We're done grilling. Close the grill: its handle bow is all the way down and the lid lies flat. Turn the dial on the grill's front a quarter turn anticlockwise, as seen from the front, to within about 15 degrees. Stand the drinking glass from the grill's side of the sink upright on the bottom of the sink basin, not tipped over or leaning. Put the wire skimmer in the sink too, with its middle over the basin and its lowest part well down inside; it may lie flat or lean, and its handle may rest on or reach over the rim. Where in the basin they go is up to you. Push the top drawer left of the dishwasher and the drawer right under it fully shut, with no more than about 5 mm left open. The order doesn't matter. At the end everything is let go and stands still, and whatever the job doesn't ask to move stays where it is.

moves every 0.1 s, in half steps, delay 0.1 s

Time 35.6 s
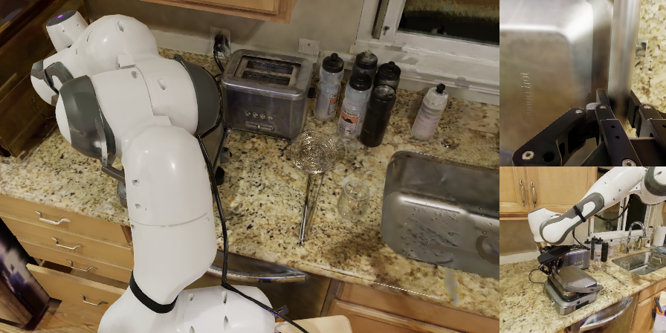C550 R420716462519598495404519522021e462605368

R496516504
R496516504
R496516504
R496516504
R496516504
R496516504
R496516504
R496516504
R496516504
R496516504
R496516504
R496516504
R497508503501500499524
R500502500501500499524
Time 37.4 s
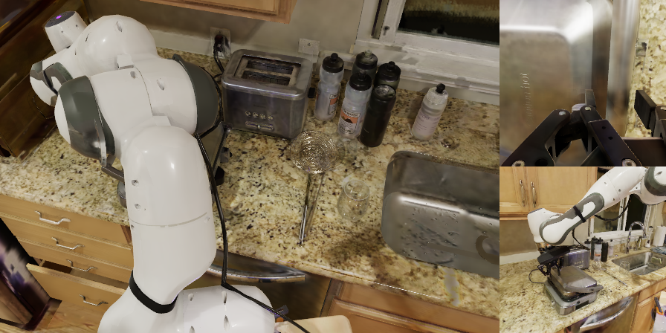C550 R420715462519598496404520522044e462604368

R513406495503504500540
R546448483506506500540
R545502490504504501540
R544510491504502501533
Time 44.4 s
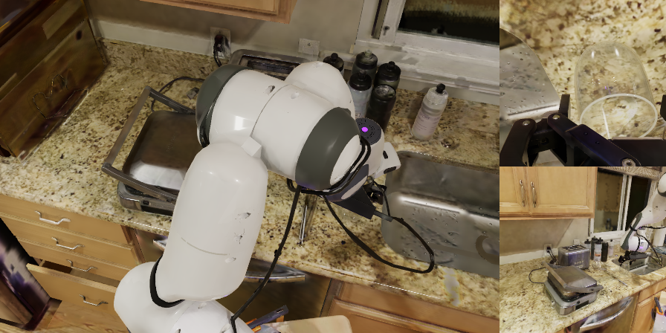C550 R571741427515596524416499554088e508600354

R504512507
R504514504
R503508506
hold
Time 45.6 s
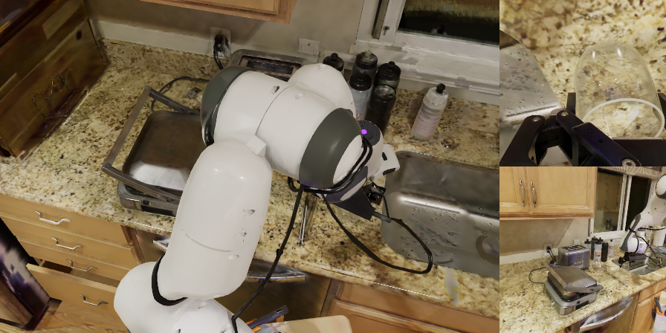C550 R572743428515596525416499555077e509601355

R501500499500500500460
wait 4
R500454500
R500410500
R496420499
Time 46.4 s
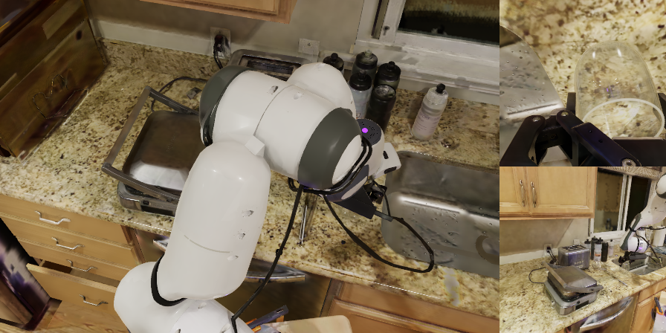C550 R573739429515596525416499554077e508600354

R493472496
R501520499
R506512503
R502492504
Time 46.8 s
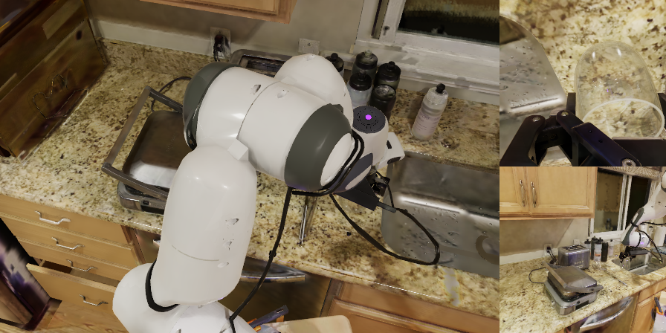C550 R572733428515596525416499554077e504596350

R499492501
hold
hold
hold
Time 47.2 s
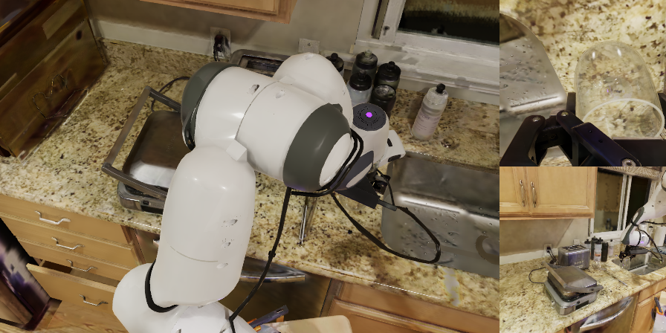C550 R572732428515596525416499554077e504596350

hold
R529502507
R556500516
R574502523
R570502522
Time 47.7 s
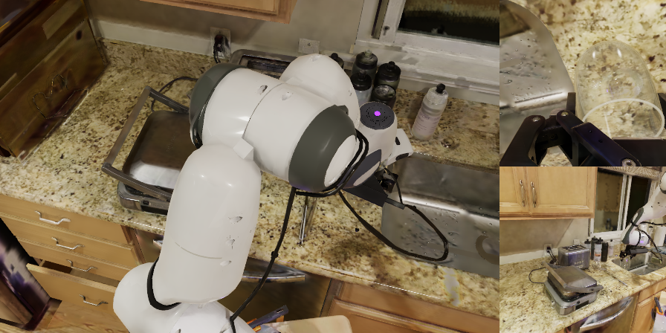C550 R579732430516596525416500555077e507598352

R563500523
R564500522
R567500522
R564500522
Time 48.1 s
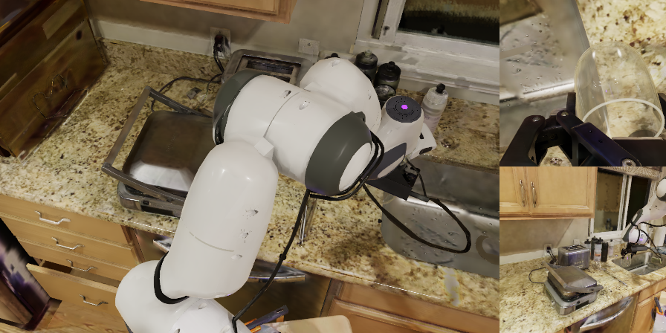C550 R595732435516596524416500555077e514604355

R564500522
R566500523
R567500522
R566500523
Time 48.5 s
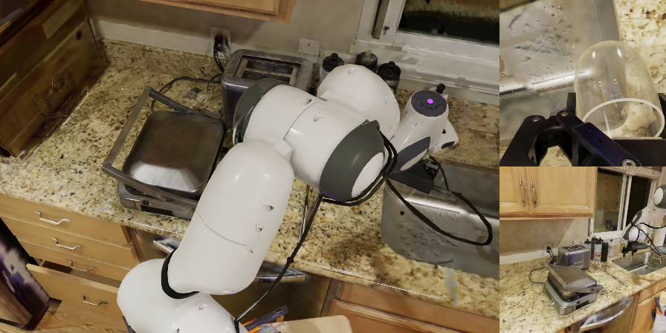C550 R607732438516596524416500555077e520611358

R563504523
R566508523
R563524520
R559532519
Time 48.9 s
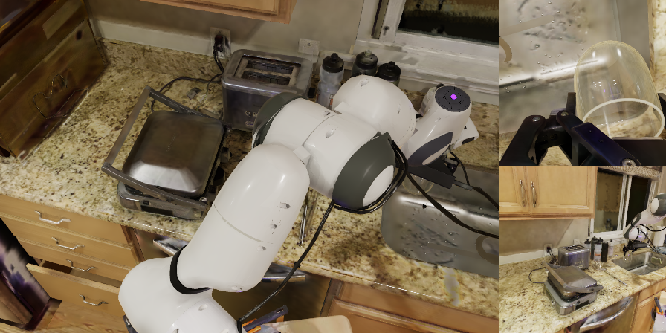C550 R620734442515596524416500555077e526620361

R547546517
R539554514
R524562509
R513564507
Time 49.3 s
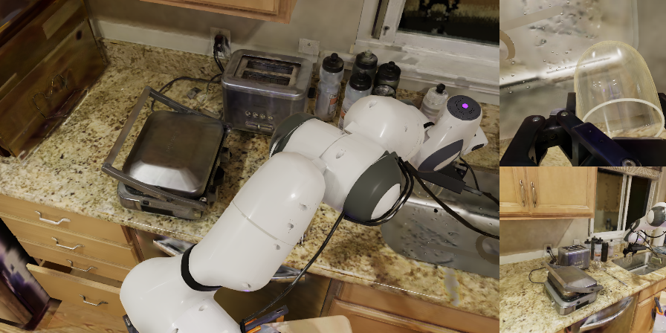C550 R629744445515596524416500555077e532633364

R504564507
R503564506
R503566503
R503566503
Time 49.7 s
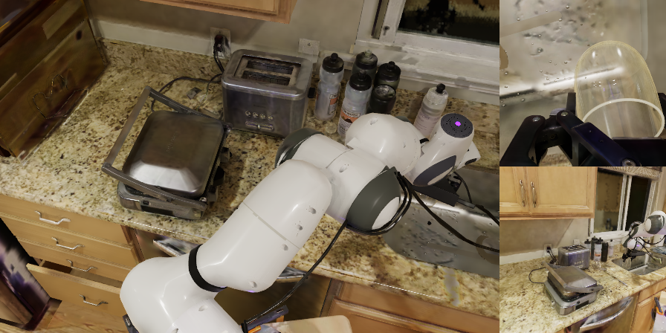C550 R629758445515596524416500555077e535644366

R503566503
R502566504
R503566503
R503566503
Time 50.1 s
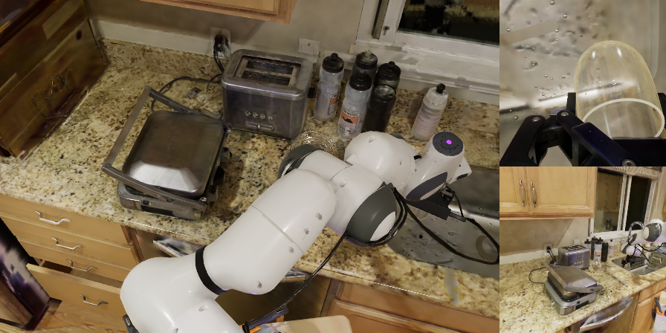C550 R629775445515596524416500555077e537657366

R504560504
R504552504
R504538504
R503530503
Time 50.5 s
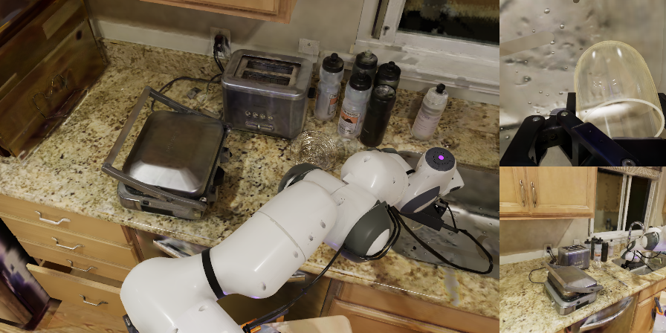C550 R629785445515596524416500554077e537668366

R501524501
R501520501
R501516501
R501512501
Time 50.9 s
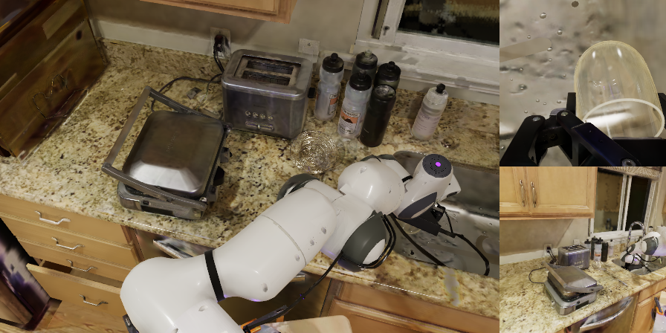C550 R629791445515596524416500554077e537675366

R501506501
R503508500
R503510500
R501514499
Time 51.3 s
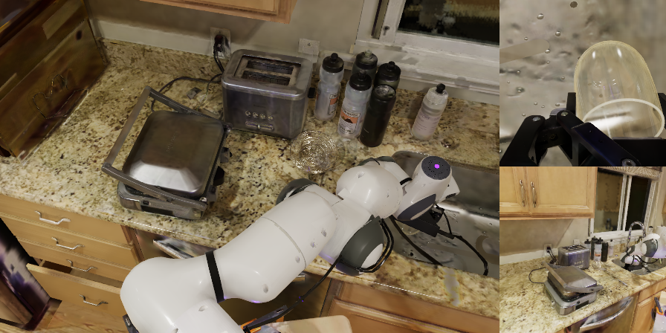C550 R629793446515596524416499554077e536678365

R501510499
R501504499
R500504497
R500504497
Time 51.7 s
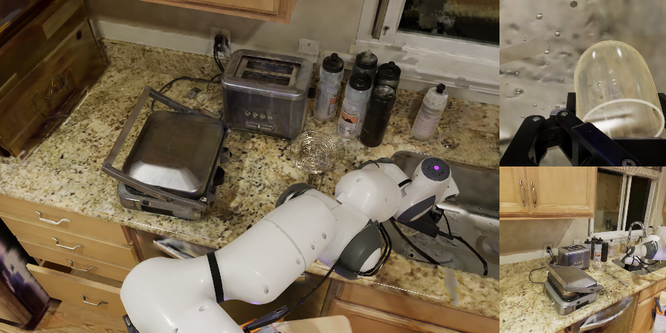C550 R630794446515596525416499554077e536680365

R498504496
R498504496
R498504496
R498504496
R500504497
R500504497
R500504497
R499504499
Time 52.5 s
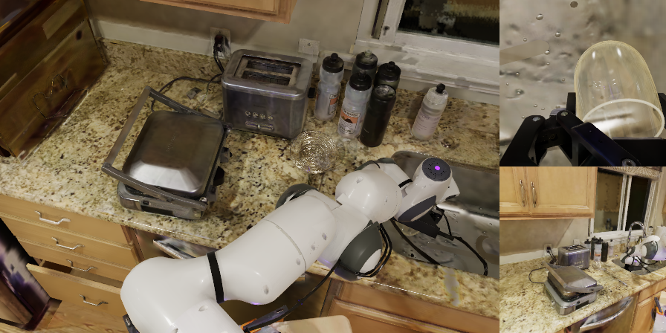C550 R630794446515596525416499555077e536681364

R499504499
R499504499
R499504499500500500514
R499504499500500500511
R499504499500500500511
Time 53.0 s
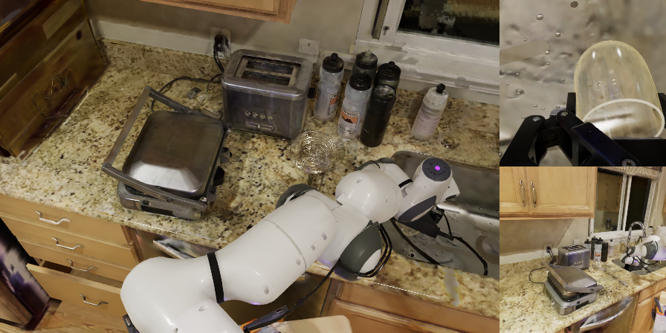C550 R629794445515596524416499555083e536681364

R501498501501500499505
R503492503
R499496501
hold
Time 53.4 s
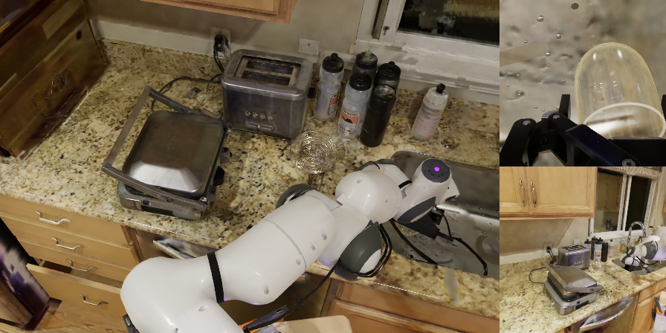C550 R630794445515596525416499555088e536681364

hold
hold
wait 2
R495462490
R488428481
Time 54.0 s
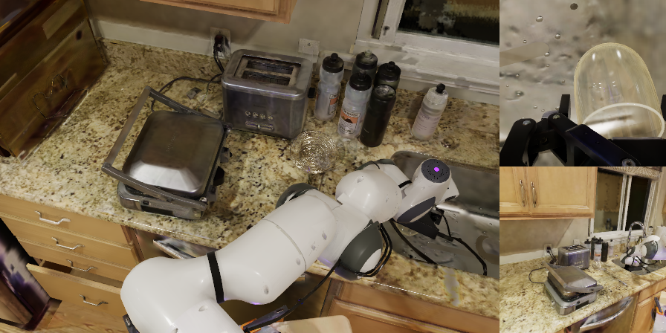C550 R630794445515596525416499555088e536677365

R479394472
R475394471
R479400475496496504460
R482400481493494504460
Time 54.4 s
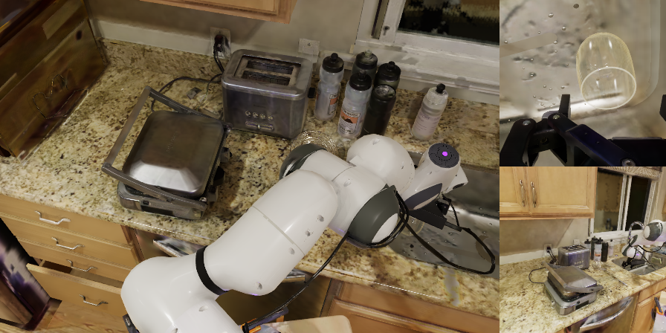C550 R627773441515596525416499554086e537651365

R485390486489492506460
R487390485487492505464
R476396488486490506474
R468398490486490506484
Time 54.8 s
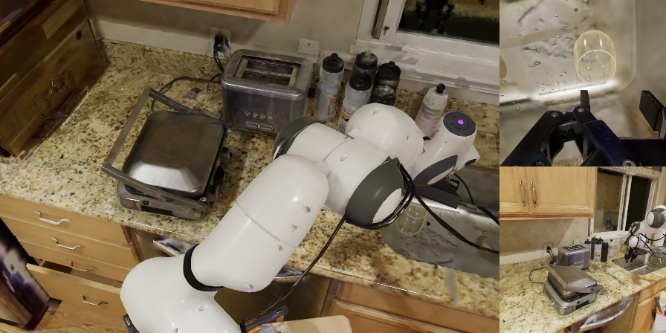C550 R623751439510598520413499549049e532633363

R452426496486490506494
R442454501487492505500
R459488500492496503500
R460498501493496502500
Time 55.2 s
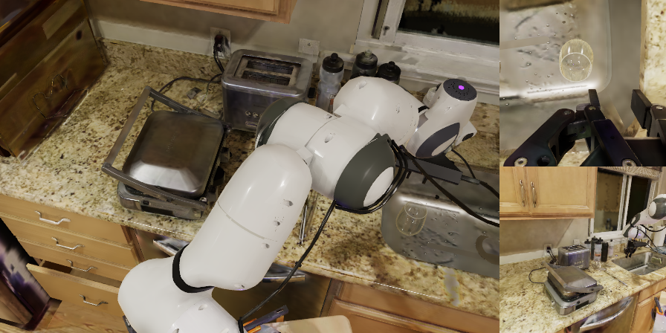C550 R612737440504599512409499542038e525621363

R453496500490496502500
R432498508490494502500
R430500511492494500500
R438506502492496500500
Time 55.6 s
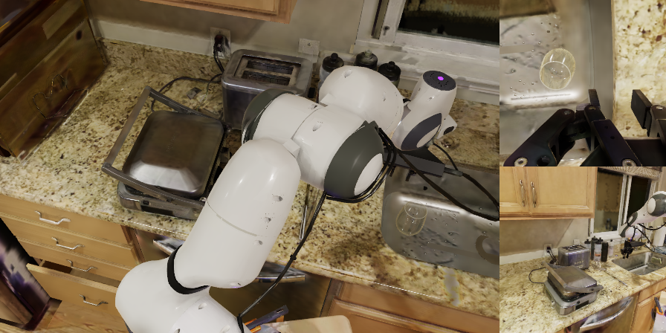C550 R601736441502600507408499538038e521618364

R443506502492496500500
R438502508492494500500
R437502509490494502500
R438502505490496502500
